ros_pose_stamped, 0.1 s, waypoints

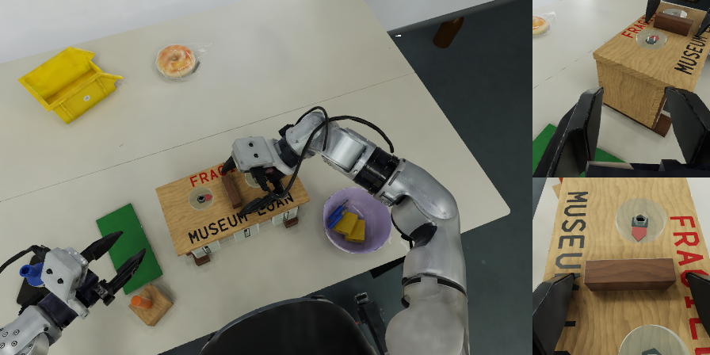R 318 -20 138, -5 82 -57, 100 5 -1, 81. L 276 166 159, 55 -79 -27, -82 -57 1, 45. Camera 82 8 688, 40 -14 -91, -34 -94 0
right_pose: {position: {x: 0.3177, y: -0.0200, z: 0.1376}, orientation: {x: -0.613, y: -0.641, z: -0.316, w: 0.338}}
right_gripper: {position: 0.0813}
left_pose: {position: {x: 0.2756, y: 0.1655, z: 0.1589}, orientation: {x: 0.708, y: -0.366, z: 0.533, w: 0.284}}
left_gripper: {position: 0.0451}

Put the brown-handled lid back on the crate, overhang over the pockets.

right_pose: {position: {x: 0.3178, y: -0.0197, z: 0.1399}, orientation: {x: -0.606, y: -0.649, z: -0.314, w: 0.337}}
right_gripper: {position: 0.0821}
left_pose: {position: {x: 0.2505, y: 0.1718, z: 0.1671}, orientation: {x: 0.714, y: -0.282, z: 0.608, w: 0.205}}
left_gripper: {position: 0.0439}
